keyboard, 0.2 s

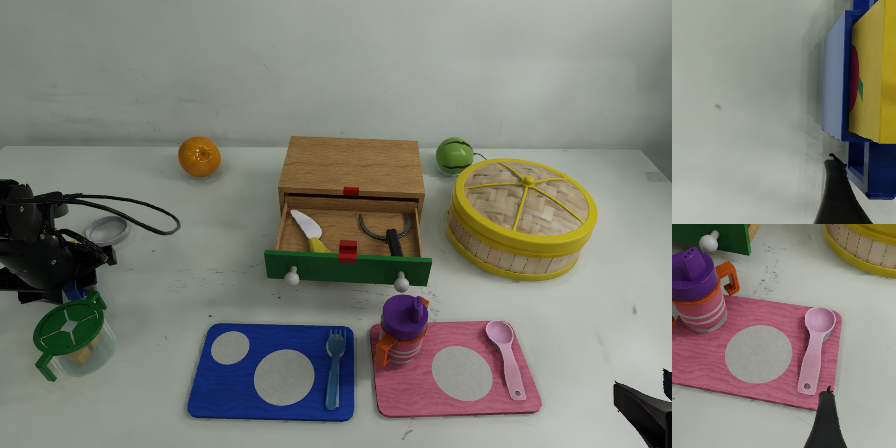R 270 349 176, -20 57 80, 97 2 24, 44. L -359 480 389, -12 94 31, 93 0 37, 37. Camera 520, 1 67 74, 100 -1 0

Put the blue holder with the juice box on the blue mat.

L> f2
